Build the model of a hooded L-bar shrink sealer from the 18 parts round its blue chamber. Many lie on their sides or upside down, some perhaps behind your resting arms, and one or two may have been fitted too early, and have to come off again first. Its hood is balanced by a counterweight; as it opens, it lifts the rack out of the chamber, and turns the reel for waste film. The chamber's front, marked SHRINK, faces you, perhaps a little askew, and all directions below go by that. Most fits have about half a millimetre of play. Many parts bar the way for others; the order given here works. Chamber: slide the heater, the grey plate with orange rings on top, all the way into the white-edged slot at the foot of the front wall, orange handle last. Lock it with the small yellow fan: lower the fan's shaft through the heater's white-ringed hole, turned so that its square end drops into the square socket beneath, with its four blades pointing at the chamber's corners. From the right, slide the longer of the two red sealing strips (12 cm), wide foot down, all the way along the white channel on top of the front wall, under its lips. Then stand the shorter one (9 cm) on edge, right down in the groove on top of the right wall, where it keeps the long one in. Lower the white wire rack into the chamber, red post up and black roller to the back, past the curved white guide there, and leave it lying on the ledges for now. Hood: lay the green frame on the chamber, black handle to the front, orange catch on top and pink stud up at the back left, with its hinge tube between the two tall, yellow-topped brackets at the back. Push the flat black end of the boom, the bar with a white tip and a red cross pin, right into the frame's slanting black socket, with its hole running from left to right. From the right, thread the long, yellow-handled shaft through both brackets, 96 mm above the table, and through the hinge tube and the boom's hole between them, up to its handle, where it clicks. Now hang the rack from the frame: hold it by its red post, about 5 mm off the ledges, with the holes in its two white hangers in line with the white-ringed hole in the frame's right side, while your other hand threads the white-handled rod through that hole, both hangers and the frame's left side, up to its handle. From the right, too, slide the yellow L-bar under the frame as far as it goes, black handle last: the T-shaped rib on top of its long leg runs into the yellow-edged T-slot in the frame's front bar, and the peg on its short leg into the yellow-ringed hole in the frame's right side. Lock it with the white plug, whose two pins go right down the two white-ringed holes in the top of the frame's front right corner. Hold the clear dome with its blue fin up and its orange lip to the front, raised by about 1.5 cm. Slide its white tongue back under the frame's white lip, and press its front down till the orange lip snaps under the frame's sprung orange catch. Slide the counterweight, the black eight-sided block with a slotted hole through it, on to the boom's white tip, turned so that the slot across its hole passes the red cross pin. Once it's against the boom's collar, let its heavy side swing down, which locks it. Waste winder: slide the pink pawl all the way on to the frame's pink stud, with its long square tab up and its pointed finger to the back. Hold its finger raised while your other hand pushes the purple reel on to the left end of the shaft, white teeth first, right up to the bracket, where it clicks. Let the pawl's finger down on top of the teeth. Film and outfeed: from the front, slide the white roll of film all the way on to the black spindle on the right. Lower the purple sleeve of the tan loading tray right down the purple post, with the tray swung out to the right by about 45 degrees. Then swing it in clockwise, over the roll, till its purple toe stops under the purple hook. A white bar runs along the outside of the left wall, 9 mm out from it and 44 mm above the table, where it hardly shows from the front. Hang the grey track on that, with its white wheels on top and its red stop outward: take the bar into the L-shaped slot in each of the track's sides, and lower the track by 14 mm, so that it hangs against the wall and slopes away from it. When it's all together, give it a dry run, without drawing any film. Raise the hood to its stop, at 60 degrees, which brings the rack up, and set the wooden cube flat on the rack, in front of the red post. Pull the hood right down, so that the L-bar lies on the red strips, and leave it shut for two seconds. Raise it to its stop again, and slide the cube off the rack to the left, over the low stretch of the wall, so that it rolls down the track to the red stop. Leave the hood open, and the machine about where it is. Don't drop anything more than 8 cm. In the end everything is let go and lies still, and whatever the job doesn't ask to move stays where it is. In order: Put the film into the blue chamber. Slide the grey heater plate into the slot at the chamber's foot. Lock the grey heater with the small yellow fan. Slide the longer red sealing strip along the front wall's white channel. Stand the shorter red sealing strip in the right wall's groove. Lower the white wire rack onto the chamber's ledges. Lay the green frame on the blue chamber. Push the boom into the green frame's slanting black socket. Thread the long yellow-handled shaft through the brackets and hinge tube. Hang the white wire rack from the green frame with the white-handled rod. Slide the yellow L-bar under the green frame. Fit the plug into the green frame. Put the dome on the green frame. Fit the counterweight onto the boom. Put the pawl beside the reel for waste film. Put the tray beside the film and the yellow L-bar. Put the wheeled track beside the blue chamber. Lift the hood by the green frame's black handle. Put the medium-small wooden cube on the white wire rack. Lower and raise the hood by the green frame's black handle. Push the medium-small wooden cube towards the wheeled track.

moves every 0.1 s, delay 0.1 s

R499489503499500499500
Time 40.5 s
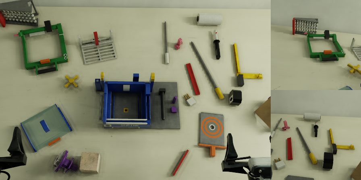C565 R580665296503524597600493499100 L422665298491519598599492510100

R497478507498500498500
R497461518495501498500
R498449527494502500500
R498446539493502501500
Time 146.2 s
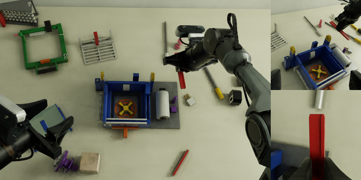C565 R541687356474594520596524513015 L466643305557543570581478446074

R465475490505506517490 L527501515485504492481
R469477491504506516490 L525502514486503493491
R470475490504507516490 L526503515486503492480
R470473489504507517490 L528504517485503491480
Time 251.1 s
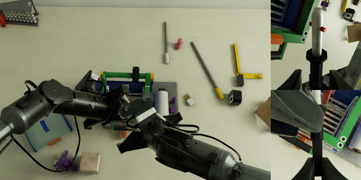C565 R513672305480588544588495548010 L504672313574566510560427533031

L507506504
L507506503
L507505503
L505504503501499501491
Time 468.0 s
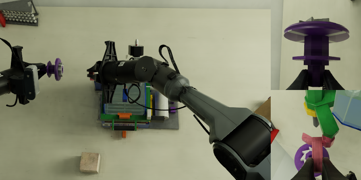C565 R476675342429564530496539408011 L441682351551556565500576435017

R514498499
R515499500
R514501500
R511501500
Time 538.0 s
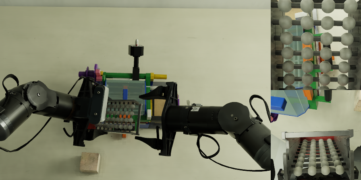C565 R510658304421558522488521403094 L487670311561578516493526404080

R499506499505496495500 L462479505513498505490
R500509499508493493500 L460488504509499509490
R499511498510491490500 L457498504505500512490
R500511499511491490500 L461503504502500512490
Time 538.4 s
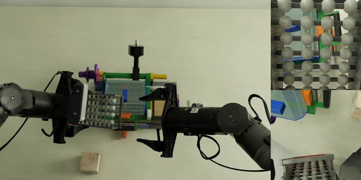C565 R511661302425563520498528404094 L473666313553581525492534406080

R500512501512490489500 L466512507497498511490
R500512504513490489500 L470520511493497511490
R499510504512491491500 L476520511493497509490
R498509505512491491500 L478525513491496508490
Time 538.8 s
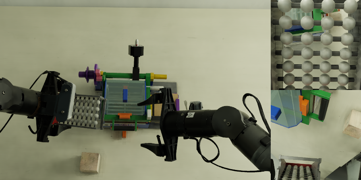C565 R512665301430568519510536407094 L465672314544588520491526404080

R498509505513490491500 L478528515490495508490
R498508506512491491500 L480526515490496507490
R498506506512490491500 L481528517491496507490
R498506507513490492500 L483530520491496506490
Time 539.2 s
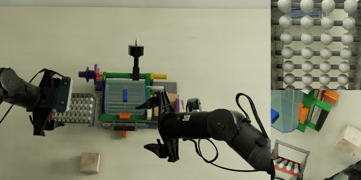C565 R513668301435573519523543413094 L459681318536593511495514401080

R497505507513490492500 L484532521491496506490
R497505507514489492500 L486534523493496506490
R497505507514488491500 L489535525495497506490
R496504508513489492500 L491531523497498505490
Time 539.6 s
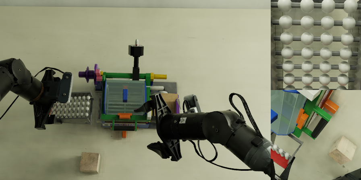C565 R514671301439577520537550422094 L455693323530595500498501400080

R496503508514488491500 L501525518499499504490
R495503509516486491500 L510520513
R495503509518484490500 L509511509
R494503510519483490500 L506505506
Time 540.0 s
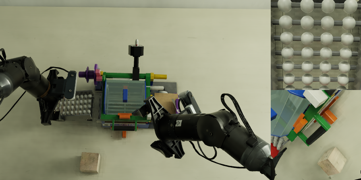C565 R514673302445581522553554435094 L456701327527596498500498400080

R493502510519483490500 L502500506
R492501510519483490500 L501499506
R491499511519482490500 L501499505
R490498511519482490500 L501499505
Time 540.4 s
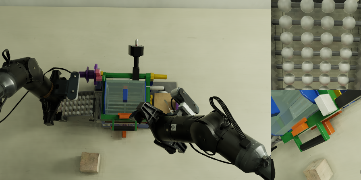C565 R514675303451583526570555455094 L456701327527596499500499400080

R489498510519481491500 L501499504
R489497510519481491500 L500499503
R488496509518481492500
R486496509518481492500
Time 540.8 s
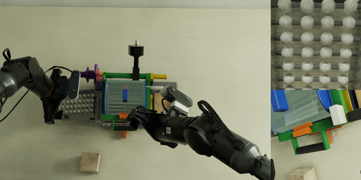C565 R514676305456584531583551479094 L457701328527596500500500400080

R485495509519481492500
R484494508519480492500
R483493508519480493500
R482493507518480493500
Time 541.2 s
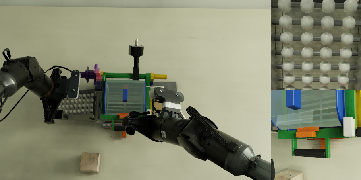C565 R512676307458583536590543504094 L456701328527596500500500400080

R480492506518480493500
R479491505518480493500
R478491504518479494505
R478491503518479494505
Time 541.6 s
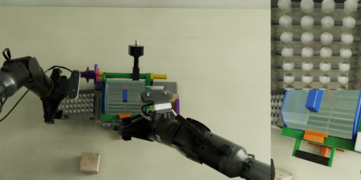C565 R509675308459581542590530531097 L456701328527596500500500400080

R478491502517480494500
R478491501515482495500
R480491501513484497500
R480492501512485498500
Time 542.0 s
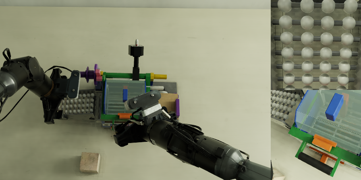C565 R506674309458579545586519548098 L456701328527596500500501400080

R480492500511486498500
R480492499511486497500
R482493499509488498500
R484493499507491500500
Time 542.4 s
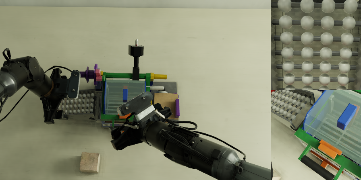C565 R503673309456577547580510559098 L456701328527596500500501400080

R487494499504494501500
R488495499503496502500
R488495500502496502500
R488495500502496503500
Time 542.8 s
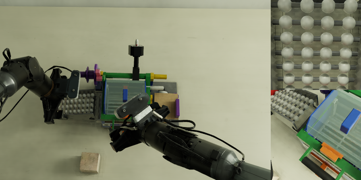C565 R502672309456576547579508561098 L456701328527596500500501400080

R491496500502497502500
R494497499
R497499499
hold
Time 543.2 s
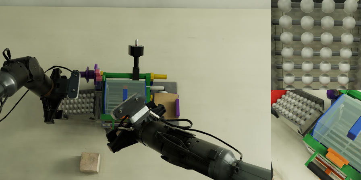C565 R500671309453575547577508564098 L456701328527596500500501400080

hold
hold
hold
L501501499
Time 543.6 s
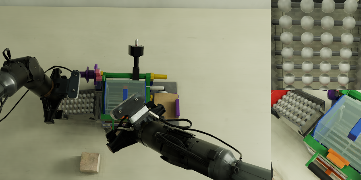C565 R500671309453574547577508564098 L456701328527596500500501400080

L502501499
L504501499
L507501499
L508501499
L508500500
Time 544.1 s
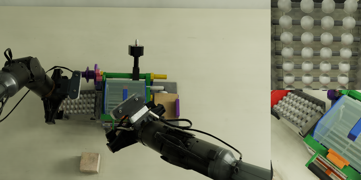C565 R500671309453574547577508564098 L458701328527596500499500400080

L507500500
L506500501
L507499501
L508499501
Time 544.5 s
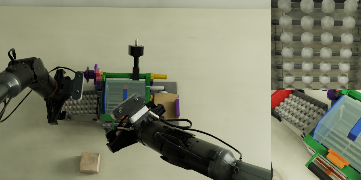C565 R500671309453574547577508564098 L459701328526596500499500400080

L509499501
L510500500
L507500500
L504500500
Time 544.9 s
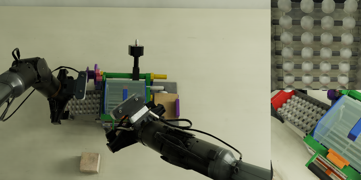C565 R500671309453574547577508564098 L462701328526596500499500400080

L503500500
L502500500
L502500500
L502500500
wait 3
